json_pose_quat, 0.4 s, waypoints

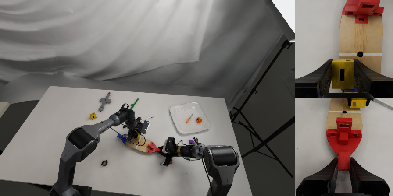R 277 -103 28, 20 74 -64, 97 -26 0, 18. L 346 32 51, -5 -25 -97, -97 26 -1, 35. Camera -70 -37 919, 64 3 -77, 9 -100 3
{"right": {"position": [0.277, -0.103, 0.028], "rotation": [0.258, -0.719, -0.552, -0.335], "gripper": 0.018}, "left": {"position": [0.346, 0.032, 0.051], "rotation": [0.099, 0.603, -0.787, 0.085], "gripper": 0.035}}

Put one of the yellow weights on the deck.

{"right": {"rotation": [0.258, -0.719, -0.551, -0.335], "gripper": 0.004}, "left": {"position": [0.343, 0.032, 0.045], "rotation": [0.099, 0.611, -0.782, 0.078], "gripper": 0.023}}
